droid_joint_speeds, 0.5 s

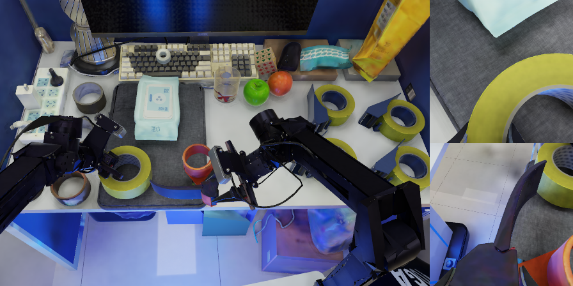R joints 13 95 67 -55 -55 -81, 278 -104 139, -11 81 -57, 99 11 -4, 44. L joints -18 107 75 -25 15 24, 430 125 85, 40 -42 -82, -71 -71 1, 29. Camera -14 -3 858, 49 -15 -86, -20 -98 6

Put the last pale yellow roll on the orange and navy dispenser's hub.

[0.00, 0.00, 0.00, 0.00, 0.00, 0.00, 1.00, -0.01, 0.03, 0.77, -0.86, 0.30, 0.34, 1.00]
